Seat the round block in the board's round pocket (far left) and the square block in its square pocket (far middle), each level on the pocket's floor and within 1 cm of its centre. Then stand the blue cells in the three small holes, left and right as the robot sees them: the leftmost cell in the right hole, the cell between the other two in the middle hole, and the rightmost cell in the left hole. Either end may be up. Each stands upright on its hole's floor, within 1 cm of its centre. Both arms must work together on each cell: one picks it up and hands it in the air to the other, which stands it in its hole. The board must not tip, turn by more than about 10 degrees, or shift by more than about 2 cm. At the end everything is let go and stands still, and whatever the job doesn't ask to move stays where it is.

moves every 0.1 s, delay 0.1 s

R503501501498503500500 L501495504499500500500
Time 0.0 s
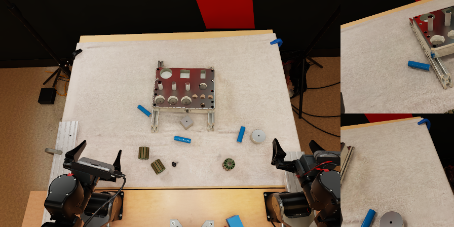C567 R578664296500542591599509496100 L441659293515543589595517475100

R507502502495506501500 L502489507498501500500
R519503504491515503460 L509477518495503500470
R530502504489523504460 L517466526494506500470
R543502502488534505460 L530458538492510500484
R552503499487541506479 L540456545491512499500
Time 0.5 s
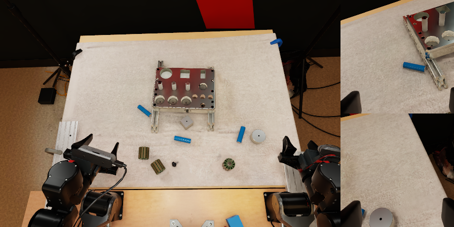C567 R584665297513552585597512478060 L445653298519551584594517469072

R559502493488547506492 L552462549491515499500
R561502488489550506500 L561469549491516498500
R560501481491550504500 L569480546491517499500
R559500476492551503500 L574487543491517499500
R557499471492550501500 L578496537491516499500
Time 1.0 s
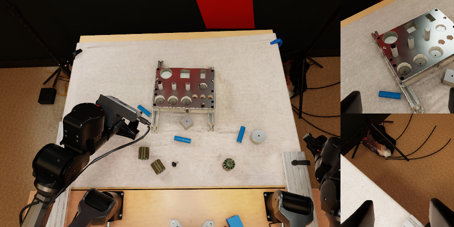C567 R607667294553567552562511422046 L466641317533564570585512448071

R554498468492549500500 L580502533492515499500
R545498470494542499500 L582511527492514500500
R537497473495535498500 L582513522493513500500
R525497480496523498500 L583519516493513500500
R516497486497515498500 L582523512494512500500
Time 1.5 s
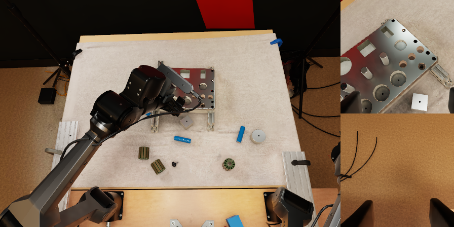C567 R626668283569572508507504400046 L498647330542574552572508431071

R508497492498508498500 L581528505494512500500
R505497495498504498500 L580531500494512501500
R503497496498503498500 L578535494494511501500
R503497497 L576537490495511501500
R503497497 L573541485495510501500
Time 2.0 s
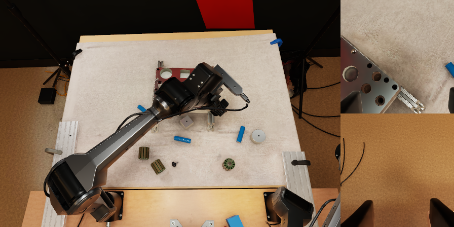C567 R628668281570571501499502400046 L529662332545581538559504420071

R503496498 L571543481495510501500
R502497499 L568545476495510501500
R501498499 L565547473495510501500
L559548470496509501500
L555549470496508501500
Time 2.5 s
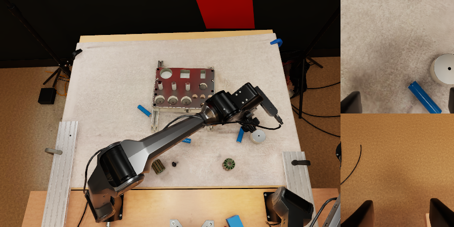C567 R629667281571570498497501400046 L555684324544586526547502412071

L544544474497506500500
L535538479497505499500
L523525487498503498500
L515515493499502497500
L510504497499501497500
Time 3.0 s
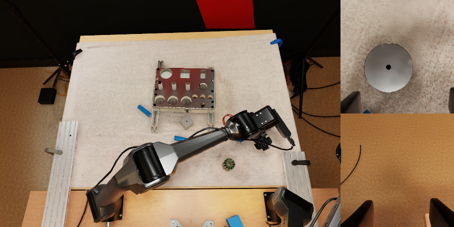C567 R629667280571570498497501400046 L568703315542589519540501408071

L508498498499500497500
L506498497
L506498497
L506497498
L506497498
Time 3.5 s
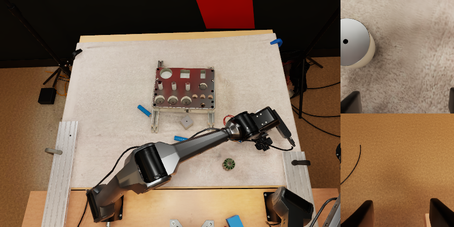C567 R629667280571570498497501400046 L569704315543588519540501408071

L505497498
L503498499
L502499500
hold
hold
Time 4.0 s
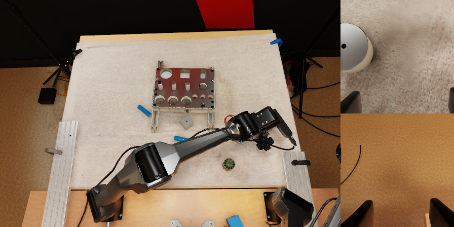C567 R629667280571570498497501400046 L570703315545587519540499409071

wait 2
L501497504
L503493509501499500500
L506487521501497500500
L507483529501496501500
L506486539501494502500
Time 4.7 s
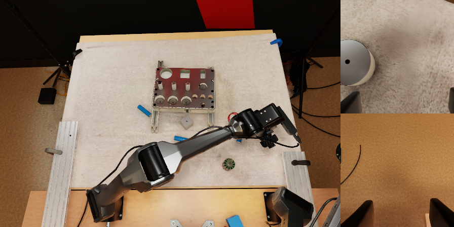C567 R629667280571570498497501400046 L574700317547586520541499409071

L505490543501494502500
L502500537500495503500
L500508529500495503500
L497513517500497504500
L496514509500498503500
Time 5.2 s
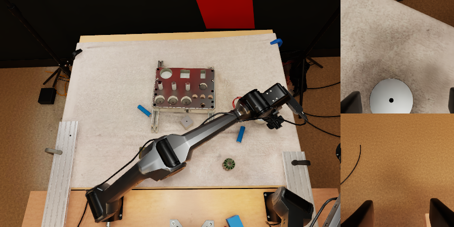C567 R629667280571570498497501400046 L579697332546586523547499412071

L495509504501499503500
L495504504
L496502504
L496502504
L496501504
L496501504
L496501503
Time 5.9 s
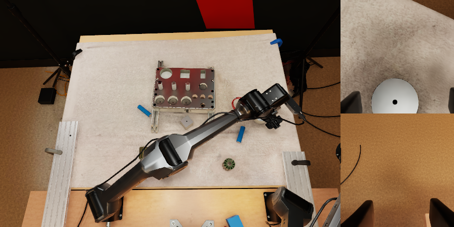C567 R629667280571570498497501400046 L578700332544587523547499412071

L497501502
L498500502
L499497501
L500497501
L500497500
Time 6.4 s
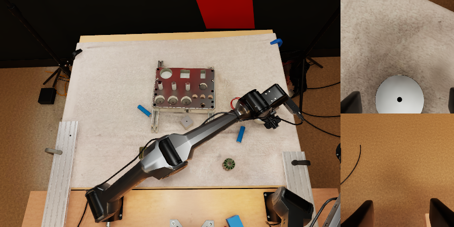C567 R629667280571570498497501400046 L577701333542587524548500412071

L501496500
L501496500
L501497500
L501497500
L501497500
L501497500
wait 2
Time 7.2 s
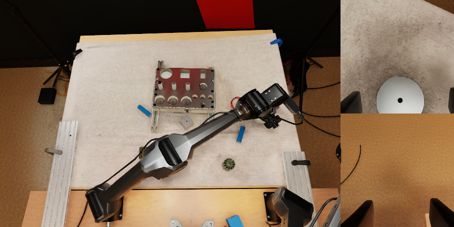C567 R629667280571570498497501400046 L577701333543587524548500412071

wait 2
L498507500
L498512501
L497523502
L497532503
L498530503
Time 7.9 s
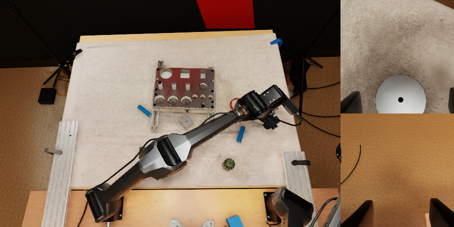C567 R629667280571570498497501400046 L577704333543587524548501412071

L499524502
L500514502
L500509501
L500506501
L499506501
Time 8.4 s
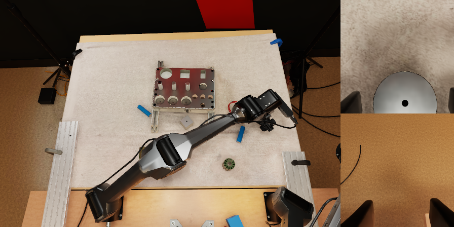C567 R629667280571570498497501400046 L576710333543587524548501412071

L499506501
L499506500
L499506500
L499506500
L499504500
L499503500
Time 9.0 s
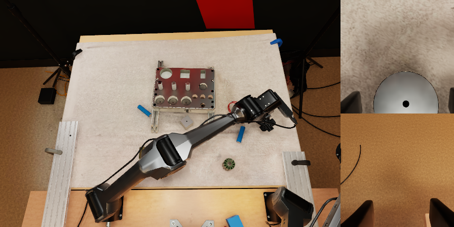C567 R629667280571570498497501400046 L576710334543587525548501412071

L499503500
L500501500
hold
hold
hold
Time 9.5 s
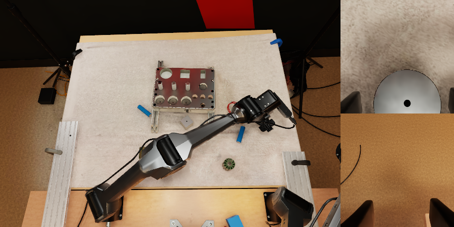C567 R629667280571570498497501400046 L576711334543587524548501412071

hold
hold
L500499500499500500460
L500499500499500500460
L500499500499500500460
L500499499499500500460
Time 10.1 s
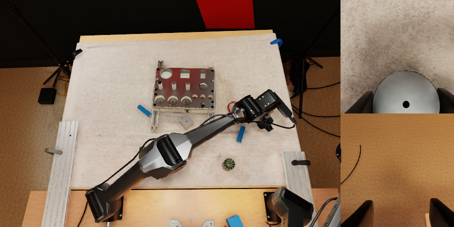C567 R629667280571570498497501400046 L576711334543587524548501412050

L500499499500500500460
L500499499500500500460
R493501503500496500500 L499496499
R486502506500493501500 L499492499
R471504512500485501510 L493480502500498500490
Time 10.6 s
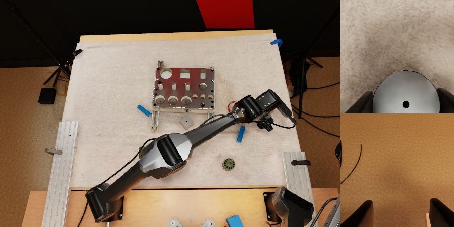C567 R628667281571571500499500400046 L576711334543587524548501412050

R458506515500479501510 L487470504500496500490
R442509520500472501505 L473457511500493499490
R433512522499468501500 L463446517500490498490
R428512523499466501500 L450443525501487498490
R428512523499465500500 L441446530502485498490
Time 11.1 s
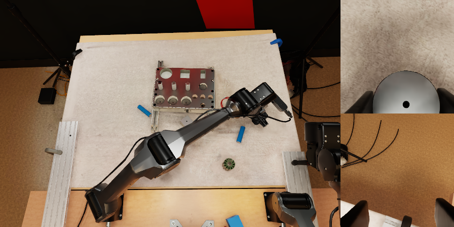C567 R606669291564572527537502407055 L567702336539589524553500415050

R427513525498465500500 L434454532501484499490
R427512526499464500500 L431461532501484499490
R426511528500464500500 L429466532501484500490
R424510530501463501500 L429468531501484500490
R421510532501462502500 L429470531501484500490
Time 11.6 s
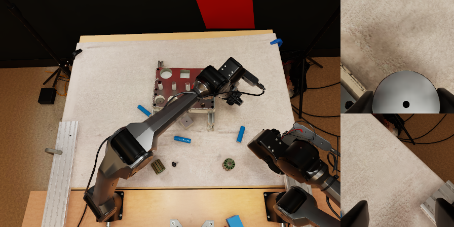C567 R575674302542572554579500439055 L539687349533589531570499428050

R420510532500461502500 L428472531501485500490
R419511532500460502500 L427477532502485500490
R418512531500460502500 L427480532502485500490
R418513531500459501500 L428488532502486500490
R418513530500459501500 L430494532501486501490
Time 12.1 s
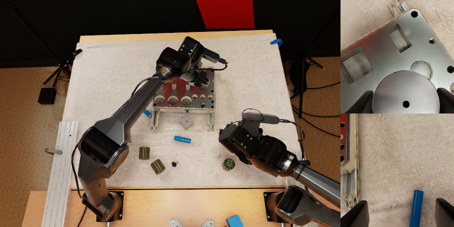C567 R544680315509574567599499488055 L508680363524590536584499446050

R418514530500459502500 L439504530500488501490
R419515529501459502500 L448511528500489501490
R427521527501461502500 L463519521499492501490
R434525524502463502500 L475526518498494501490
R449526519502471502500 L488524512498497501490
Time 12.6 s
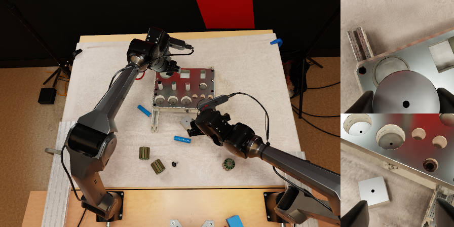C567 R513690326473576559591500542055 L484684374515592537592500462050

R461526514502477503500 L495518509
R476518509501486503500 L500508506
R486512506501491503500 L502501505
R492503504502496503500 L503498504
R494498503502497503500 L503498503
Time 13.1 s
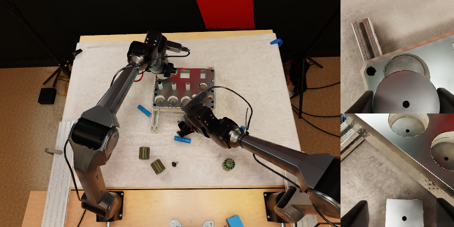C567 R501701330459576550578501563055 L481691376513593535593500464050

R496497501501498502500 L502498502
R498498500 L501498501
R498498500
R498497500
R498498500
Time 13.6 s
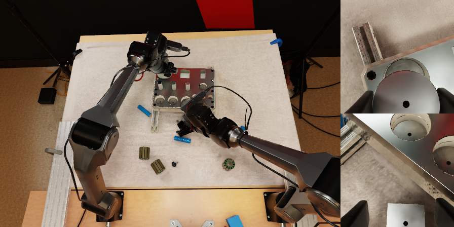C567 R501701331458575550577501563055 L482691377514592536593500463050

R499498500
hold
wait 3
L502501502499500500490
L504503505
L506504508498500501490
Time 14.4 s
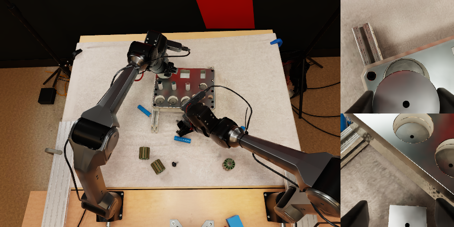C567 R500701331456575550577502564055 L482690377514592536593500463050

L506507508
L504507504
L503506500
L502504499
L502502499
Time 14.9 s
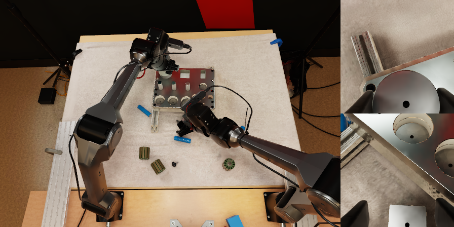C567 R500700331456575550577502564055 L483691380514592536593500463050

L502502499
L502502499
L501503498
L501502499
hold
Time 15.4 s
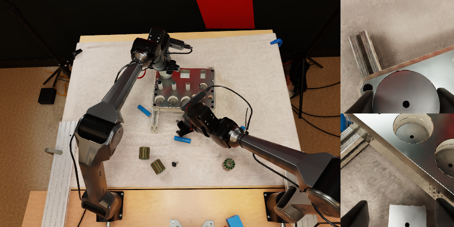C567 R500700331456575550577502564055 L484692380514593535593500463050

hold
hold
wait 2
R501505500500502500500 L499503500
R503509500500504500500 L499506500499500500490
R505518499500507500500 L499510499
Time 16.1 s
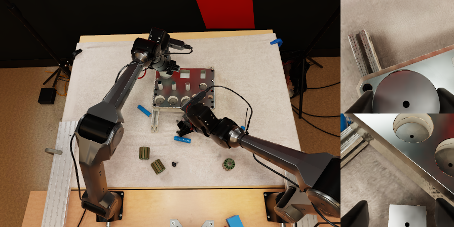C567 R500701331456574550577502564055 L484692380513593534593500463050

R506526499500508499500 L499513499498500501490
R504526500500506499500 L500513500
R502522500500503499500 L500512502
R500513500 L501508503501501500490
R499507500 L501506504503501499490
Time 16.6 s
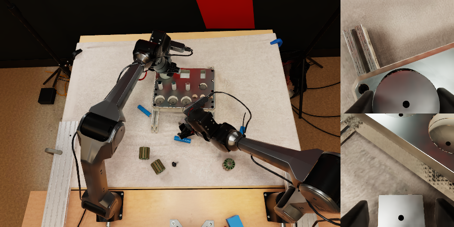C567 R502708331459574553581502559055 L484696379512594532593500463050

R500505500 L500506503506501498490
R500504500 L499507500509501497490
R500505500 L499505499509501497490
R500505500 L499504499509501497490
R500504500 L499502499506501498490
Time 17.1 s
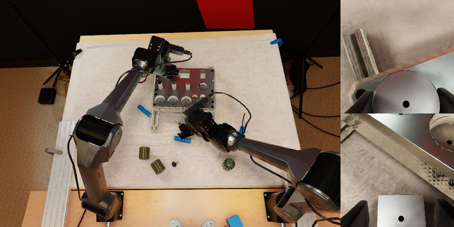C567 R502709331460574554581502559055 L484698380515590540593501463050

L499501499503501499490
hold
hold
hold
hold
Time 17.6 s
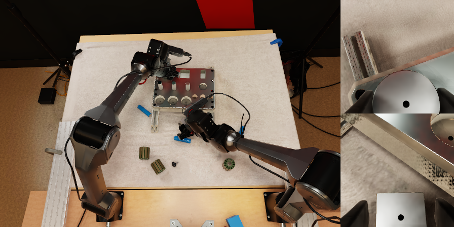C567 R502709331460575554581501558055 L484698380517589543593501463050

hold
hold
hold
hold
R500499500500500500460 L499501499500501500517
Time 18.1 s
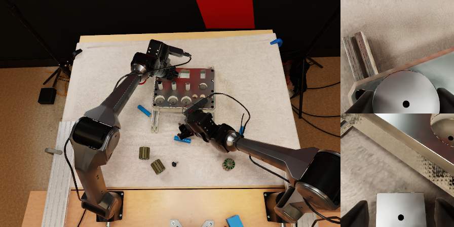C567 R502709331460575554581501558055 L484698380517588544593501462050

R500499500500500500460 L499501499500501500517
R500499500500500500460 L500501500499500500514
R500499500500500500462
R500499500500500500462
R500499500500500500461
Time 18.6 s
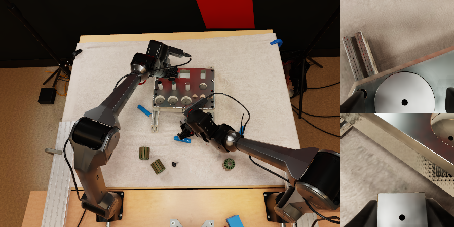C567 R502709331460575554581501558039 L484698379517588544592501461066

hold
R500496500 L500497500
R500492500 L499494500500501500500
R500487500 L493487498499507501500
R500481500 L488480496498514502500
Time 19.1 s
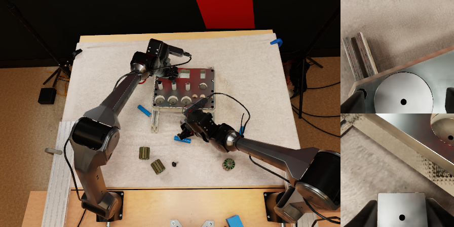C567 R502709331461575553581501558039 L484697379517589543592501461066

R499469502501503501490 L478475492496525503477
R499460504501506501490 L470471488496534504477
R499445508501510500490 L464475480495542506488
R500434512501513499490 L461481473495547507500
R501425520500517499490 L462489466495550509500
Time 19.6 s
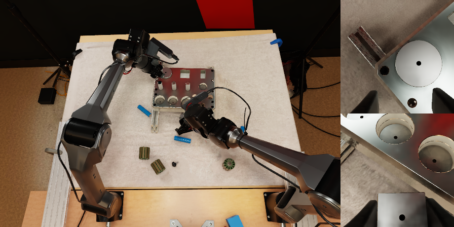C567 R502696332466576556585500552039 L473689375528592527569500427043

R503421526500519499490 L464495462495552509500
R504427537499520499490 L467502458496552510500
R505438547499520498490 L469508457497552510500
R507463558498520497490 L474516456498551510500
R508482564498520497490 L476520456500551511500
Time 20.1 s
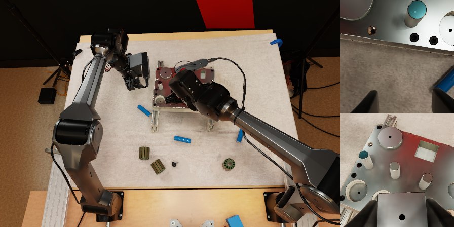C567 R499666347481575563596500529039 L459688361527596501504500400043

R509511561497520497490 L482526461501548510500
R510531556498520497490 L487531467502545510500
R511547544497517496490 L493532478503536508500
R511553534497515496490 L499532486504528506500
R511545523497511497490 L501523493503517504500
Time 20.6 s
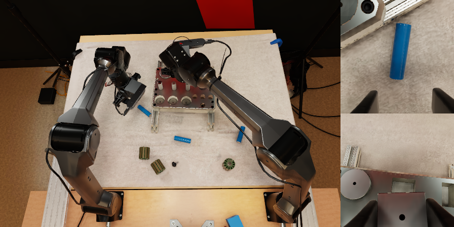C567 R502675370501578562600495504039 L453700347514598488445497416043

R510533517499508498490 L500516497502509502500
R507517513500505499490 L500508499501504502500
R506506510501504500490 L499505499
R504499507502503500490 L499504498
R504495506 L499504497
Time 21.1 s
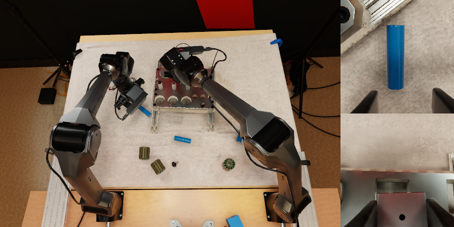C567 R504690375510581558600491496039 L453704347511599489437499422043

R503493505 L499504497
R503493505 L499504497
R503494504 L500503497
R503495504 L500502498
R503495504
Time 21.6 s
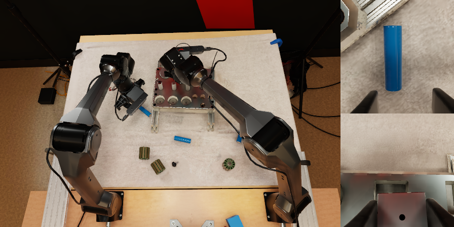C567 R505690375510580559599491495039 L453705346510599489436498423043

R502496503
R501496502
R500497500
R499498500
R499498500
R500498500
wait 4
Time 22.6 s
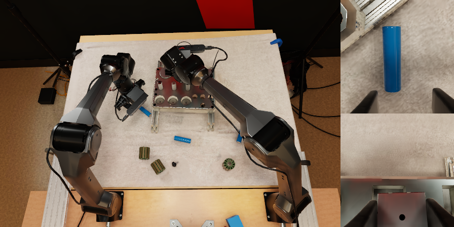C567 R505689376511580560599491494039 L453705346510599489436498423043

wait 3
R499502501
R498503503
R495505507
R493508510498500499490
R495510509
R498512505497500498490
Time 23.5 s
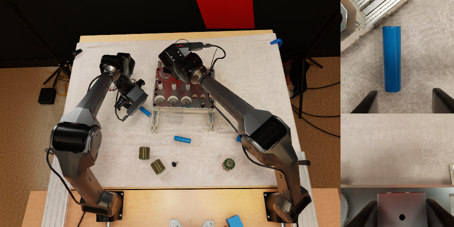C567 R503688379510579561600493494039 L453705346510599489436498423043

R500511501497500498490
R501509500497499499490
R501507499
R501507499
R500507498
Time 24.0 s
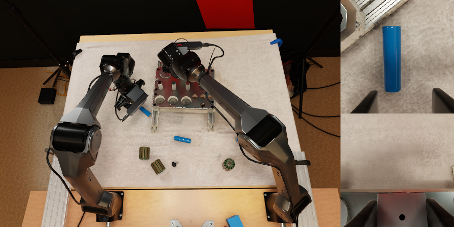C567 R503689380510579560599492494039 L453705346510599489436498423043

R500506498
R500506498
R500505499
R500502499
hold
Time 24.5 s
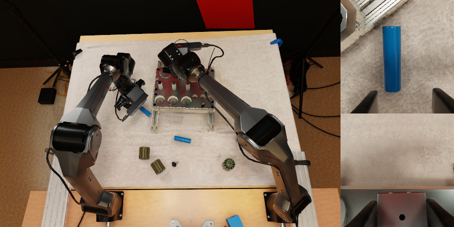C567 R503691380510580559599491495039 L453705346510599489436498423043

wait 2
R500502500 L502504501
R500506500500500499490 L504508503501501499500
R500509500499500498490 L507517504501502499500
R500512500 L509524504
R499512501 L508524503500502499500
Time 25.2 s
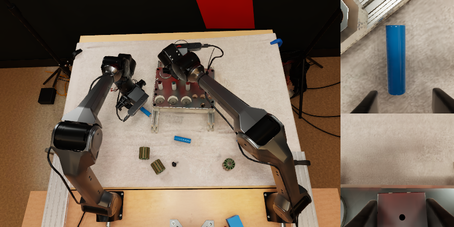C567 R503692380511581558599490495039 L454708347510599490436498423043

R499509501499501499490 L506521502
R497506503 L504512501
R496505504500501501490 L503506500
R497506503501501502490 L503502500
R497507502502501503490 L503501500
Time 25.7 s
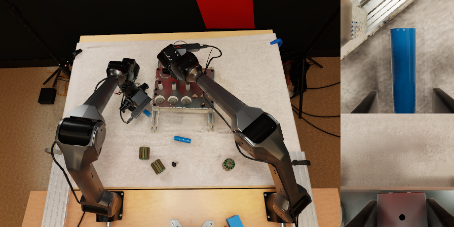C567 R502694381512581557599489495039 L455714347510599490435498424043

R498507501505501506490 L503501500
R499508500507501507490 L502501500
R499508499507500507490 L502500499
R499507499506500507490
R499505500504500504490
